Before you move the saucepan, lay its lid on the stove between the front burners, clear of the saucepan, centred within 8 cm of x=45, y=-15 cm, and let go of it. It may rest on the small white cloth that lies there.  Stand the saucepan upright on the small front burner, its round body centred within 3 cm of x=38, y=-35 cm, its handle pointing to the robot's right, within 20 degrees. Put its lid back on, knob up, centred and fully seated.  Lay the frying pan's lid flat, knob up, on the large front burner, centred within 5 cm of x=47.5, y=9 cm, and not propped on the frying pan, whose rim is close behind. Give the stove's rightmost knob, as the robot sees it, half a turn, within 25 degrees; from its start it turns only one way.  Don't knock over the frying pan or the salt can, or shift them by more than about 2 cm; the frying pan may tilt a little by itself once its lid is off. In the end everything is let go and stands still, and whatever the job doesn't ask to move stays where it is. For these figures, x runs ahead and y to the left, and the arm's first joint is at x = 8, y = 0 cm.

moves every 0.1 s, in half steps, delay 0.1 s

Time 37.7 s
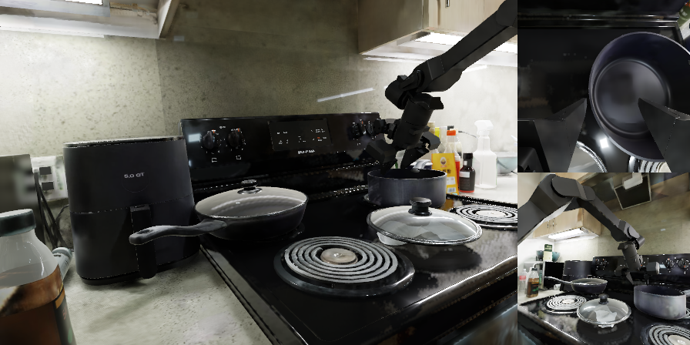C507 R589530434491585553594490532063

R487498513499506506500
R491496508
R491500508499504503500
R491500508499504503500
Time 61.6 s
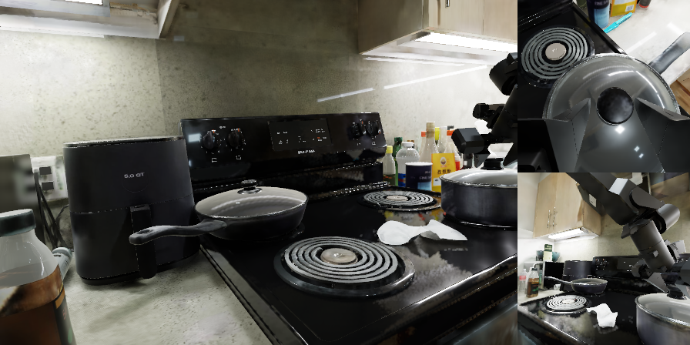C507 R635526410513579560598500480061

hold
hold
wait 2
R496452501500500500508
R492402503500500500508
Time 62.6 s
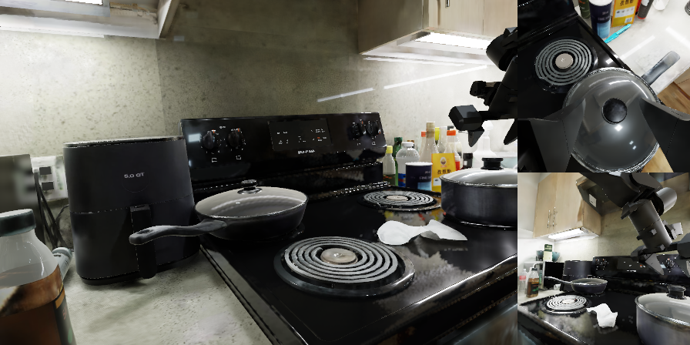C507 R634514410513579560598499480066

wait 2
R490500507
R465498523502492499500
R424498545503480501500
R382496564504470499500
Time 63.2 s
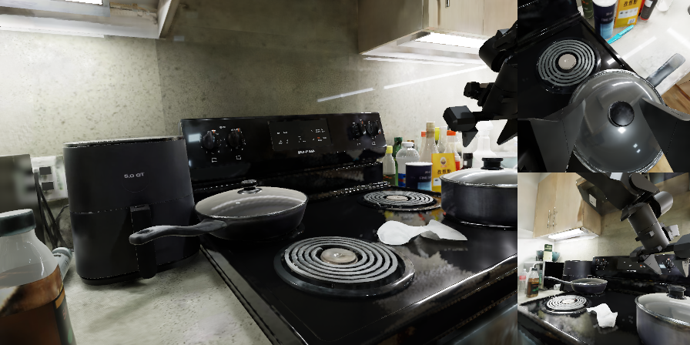C507 R627514415510578561599499486066

R342494573506462501500
R307496571506456501500
R276500560507452500500
R250504539507450500500
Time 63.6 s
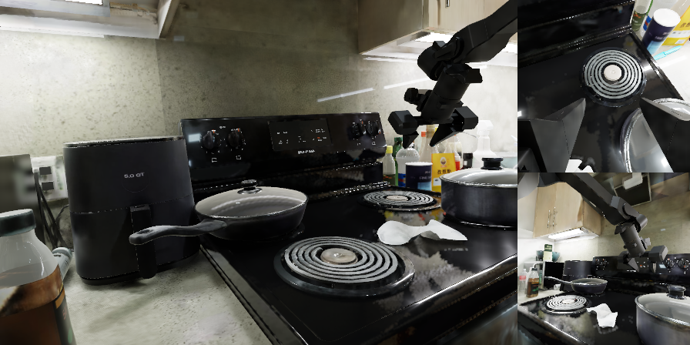C507 R590514429490576564599499515066

R235508513507450503500
R229510486507448503500
R236514457507450503500
R257516433507454503500
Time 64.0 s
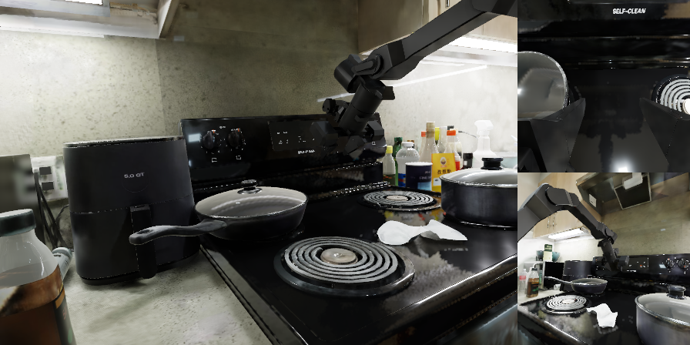C507 R537517427467573560587500549066

R289516424505460504500
R327516423502466503500
R375512434502476503500
R427508459501486502500
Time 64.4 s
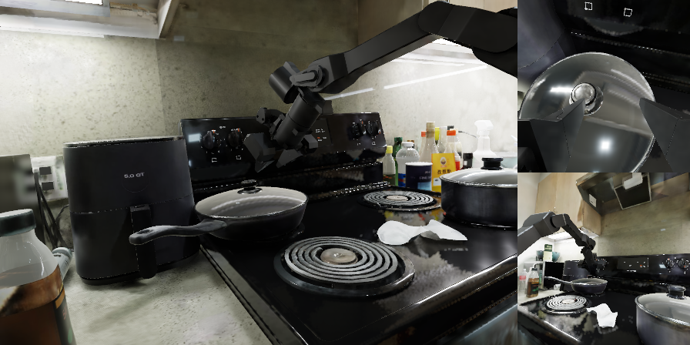C507 R504520414453571553574499567066

R473502484
R497502499
hold
hold
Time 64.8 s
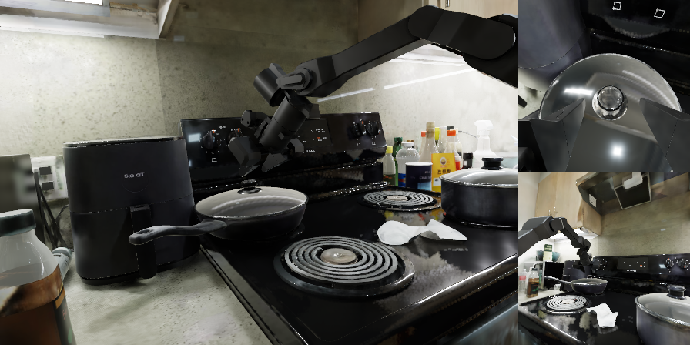C507 R498521411450570551571500570066

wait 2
R497506502
R494514506
R493516507
R493514507
R494512506
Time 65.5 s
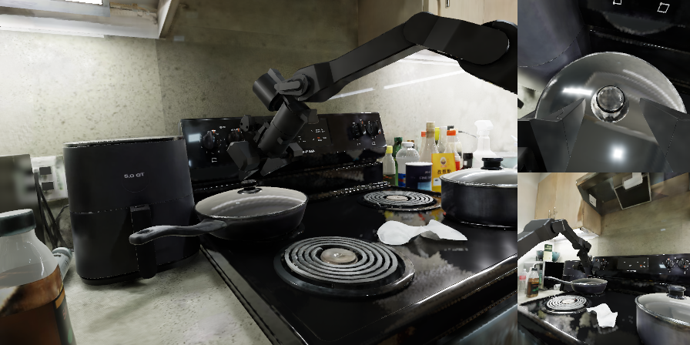C507 R497524412450570551571500570066

R496512505
R496510505
R496510505
R495508503
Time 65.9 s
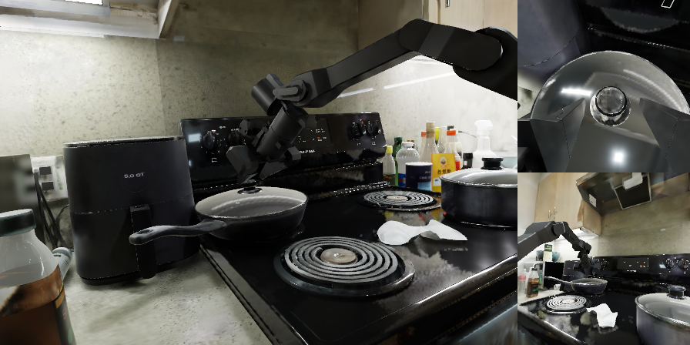C507 R496526413450570551571500570066

R497508502
R497508502
R495508503
R495510503
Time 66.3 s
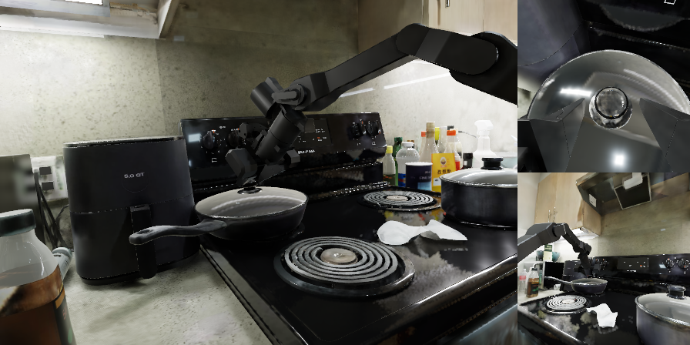C507 R495528413450570551571500570066

R495508503
R497506502
R497506502
R495506503
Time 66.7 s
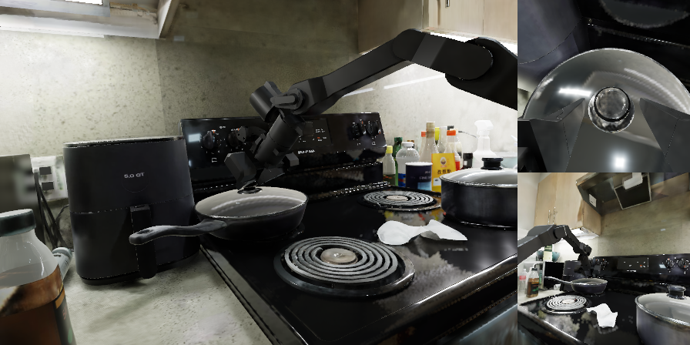C507 R495529414450570551571500570066

R495510503
R497506502500500500460
R500502500500500500460
R500498500500500500460
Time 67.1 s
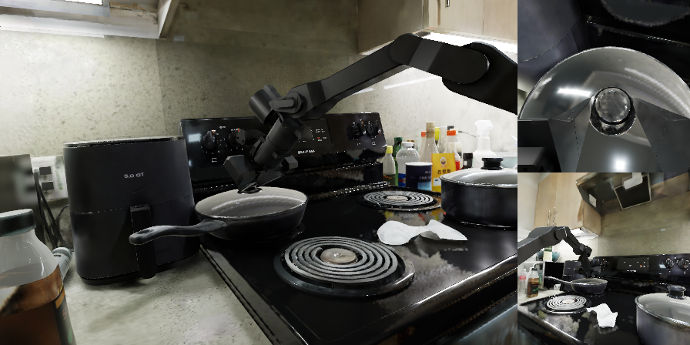C507 R494530414450570551571500570036

R500500500500500500466
R501496502500500500466
R501498502502500499466
hold
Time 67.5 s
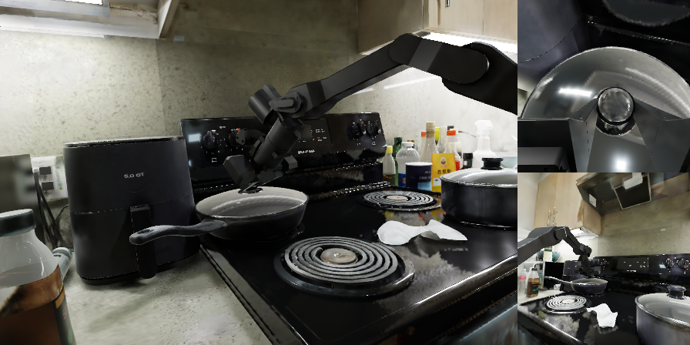C507 R494530414450571550571500570035

hold
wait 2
R505468497
R509436492
R506446494
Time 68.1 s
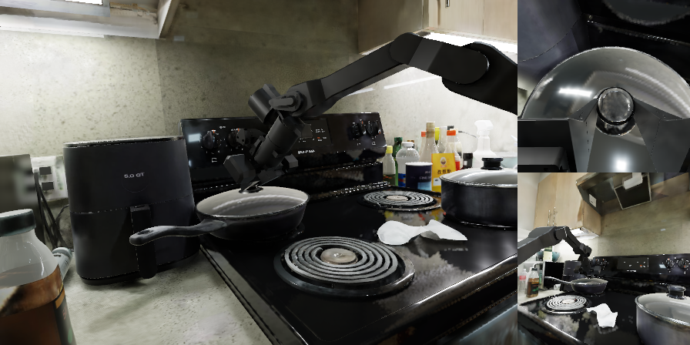C507 R495529414451572550571500570035

R502468499
R497492499
hold
R497492499
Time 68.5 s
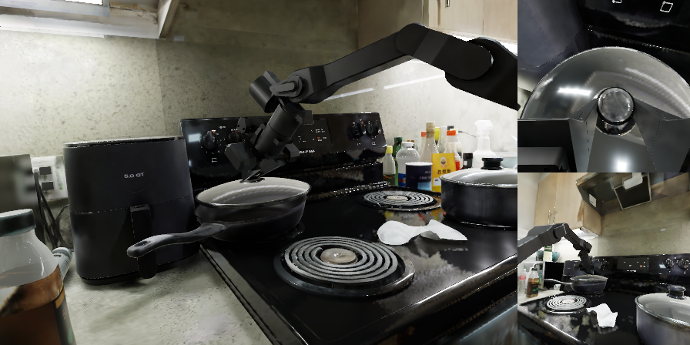C507 R496524413451572550571499570035

R497490499
R497494499
R498496501
hold
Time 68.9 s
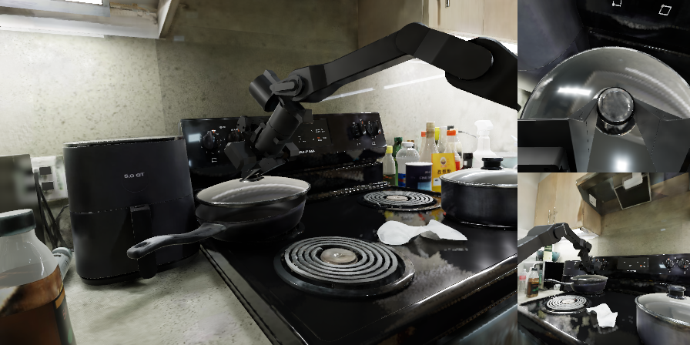C507 R495523414451571551571499570035

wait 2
R501500497
R504494492
R506492484
R511488476
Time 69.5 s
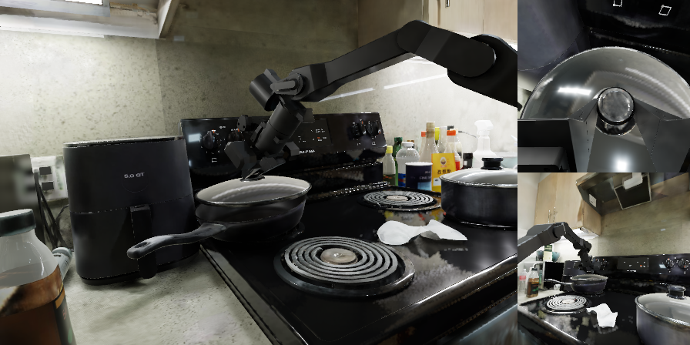C507 R496523413451571551571499570035

R515484468498498501490
R521484460
R526484452
R532484447500498500490
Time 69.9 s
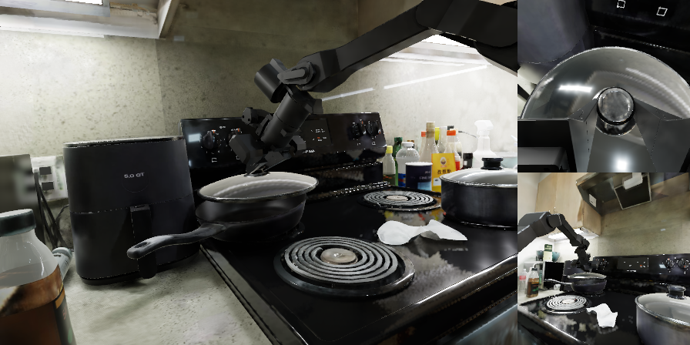C507 R500519405450571550571500571035

R535486441
R541492435500496500490
R546498431
R551504428500496500490
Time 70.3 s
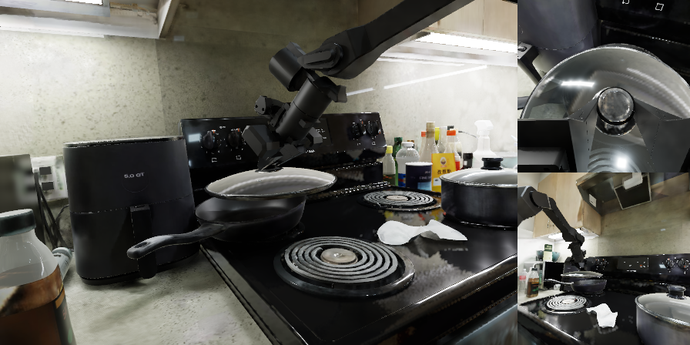C507 R508516392449571549569500573035

R555506427
R558514428500496500490
R558520425
R558526428
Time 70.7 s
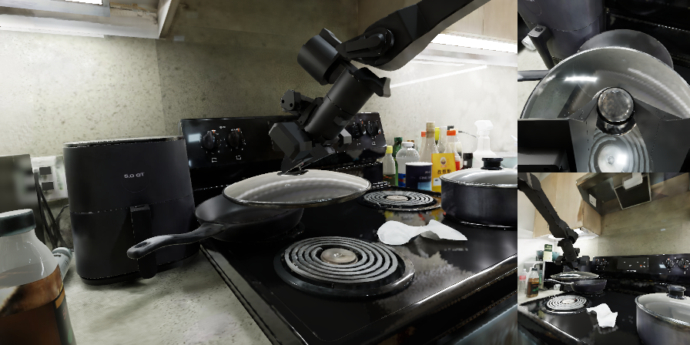C507 R519517377448570548567499574035

R558528432500498500490
R554532437
R552534444500498500490
R545532449
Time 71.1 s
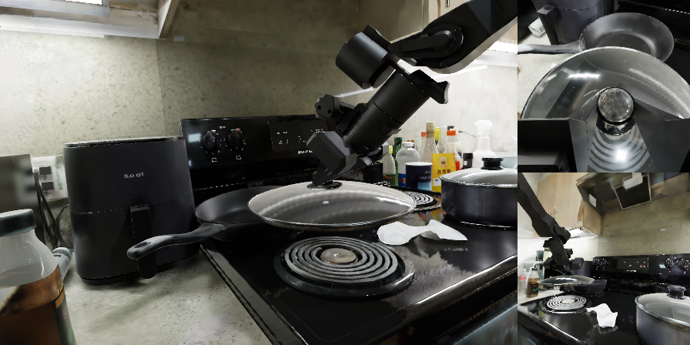C507 R530522364447570547566499575035

R540528459500498500490
R533526466
R525520476
R514514486
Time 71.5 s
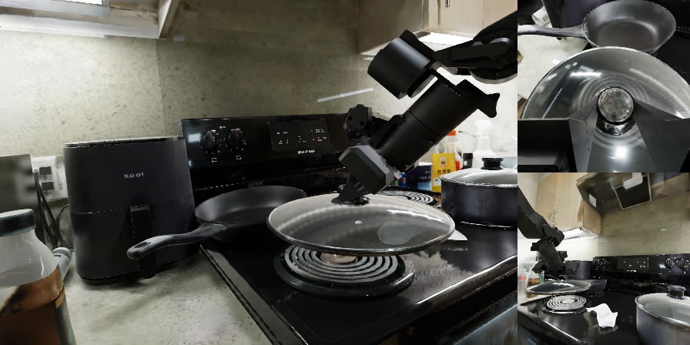C507 R537527357446570547565499576035

R506506494
hold
hold
hold
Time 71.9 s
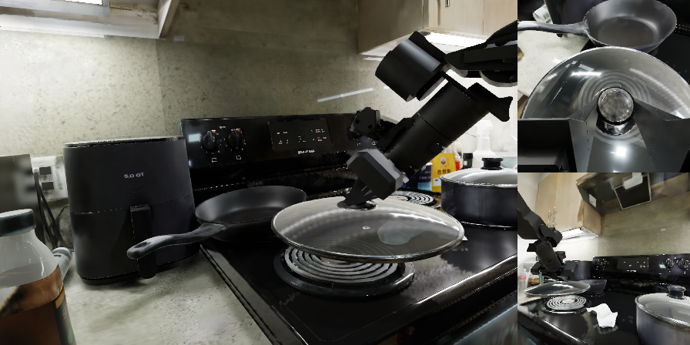C507 R538527356446570547565499576035

hold
R500514500
R500526500
R500532500
R500530500
R500522500
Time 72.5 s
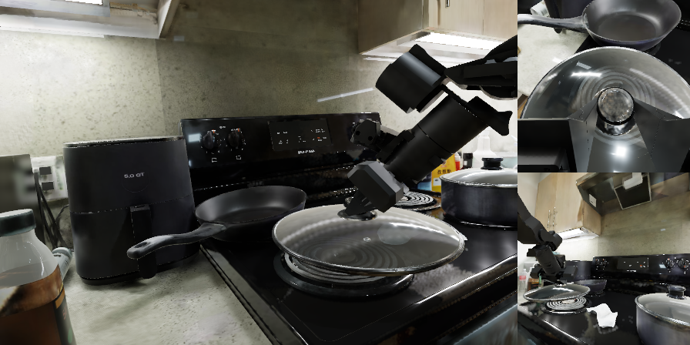C507 R538533356446570547565499576035

R498520504
R494518506
R494518509
R496518508
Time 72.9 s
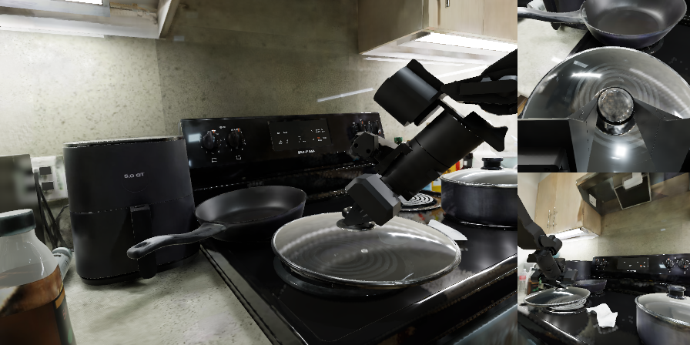C507 R537536357446570547565499576035

R496516508
R494514506
R496514505
R496510505
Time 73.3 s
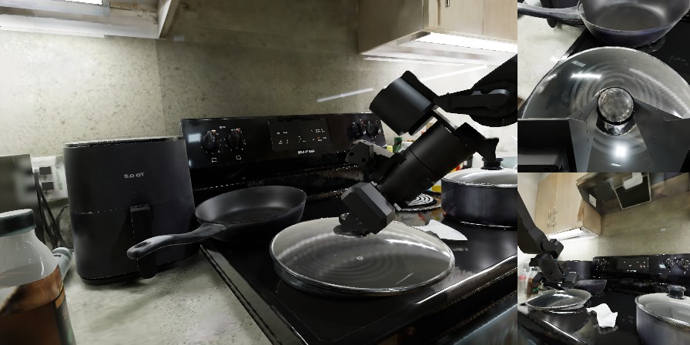C507 R536539359446570547566499575035

R498510504
R498508504
R498508504
R498510504
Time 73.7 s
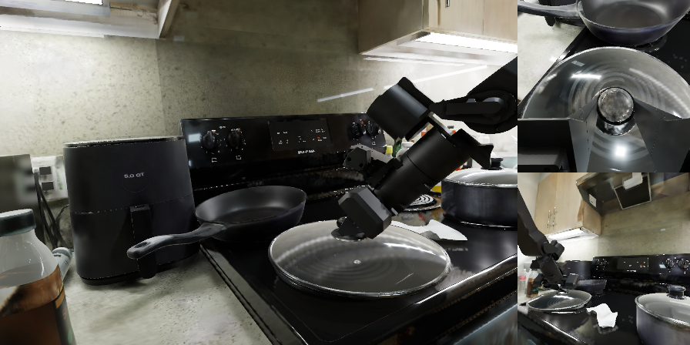C507 R536541360446570547566499575035

R496508505
R498508504
R498508501
R500508500
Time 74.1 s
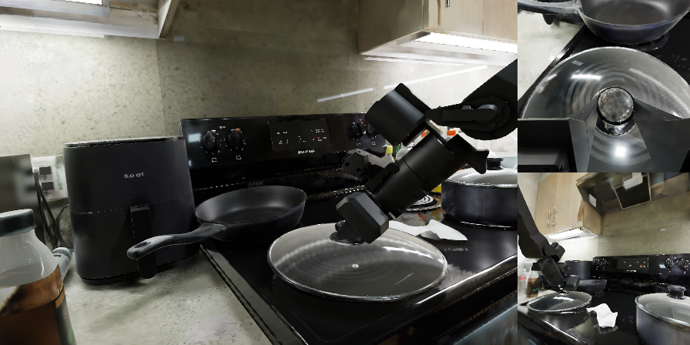C507 R535542360446570547566499575035

R500510500
R500510500
R502510499
R502508499
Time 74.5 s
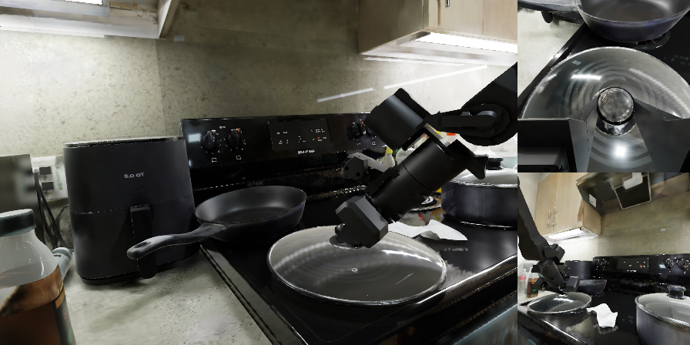C507 R535544360446570547566499575035

R500504500
hold
R502504499
R502504499
R502504499
hold
R502502499500498500526
R502502499500498500526
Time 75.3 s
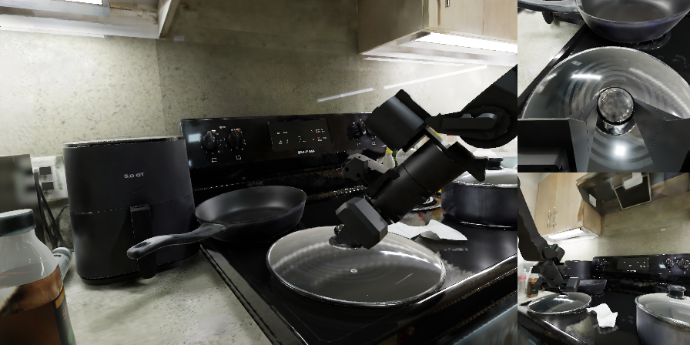C507 R535544360446569547565500576036

R500502500500500500525
R500502500500500500505
hold
hold
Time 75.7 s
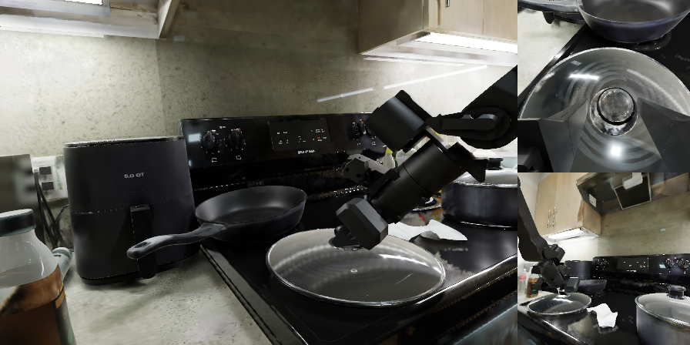C507 R535544360445569547565499576060

hold
hold
R504452495500500500513
R509404492500500500513
R517382486500500500520
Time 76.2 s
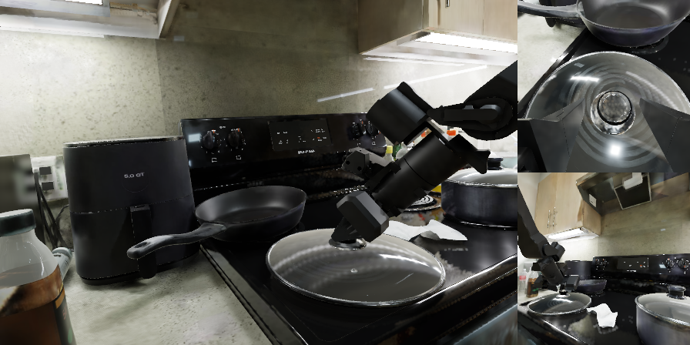C507 R535535360446569547565499576075

R524390482500500500512
R517438486500500500507
R507480496
hold
